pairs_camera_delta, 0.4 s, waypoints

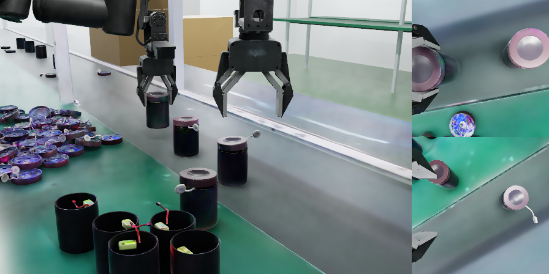R 74 -37 754, 0 95 30, 100 0 1, 82. L -128 -93 1227, 0 96 30, -95 9 -29, 61. Camera 364, 0 -95 -30

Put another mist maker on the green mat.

R: position x=+0 y=+0 z=+0 grip=+1 | L: position x=-59 y=+37 z=-140 rotation rx=+0.0 ry=+0.1 rz=-0.1 grip=-9
